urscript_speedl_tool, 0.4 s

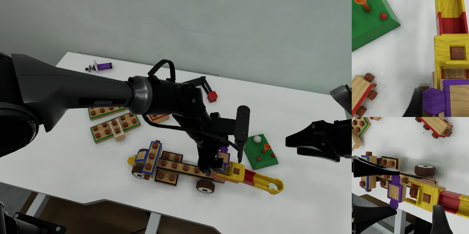R 262 418 219, -59 77 27, 78 62 -8, 41. L 111 480 222, 48 87 -12, -25 0 -97, 63. Camera 643, 0 82 57, 100 0 0

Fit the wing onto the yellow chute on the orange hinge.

speedl(in_tool([0.000, 0.000, 0.000, 0.00, 0.00, 0.00]), a=5) # right
rq_move(149) # right
speedl(in_tool([-0.014, 0.010, 0.024, -0.01, 0.01, 0.02]), a=5) # left
rq_move(199) # left
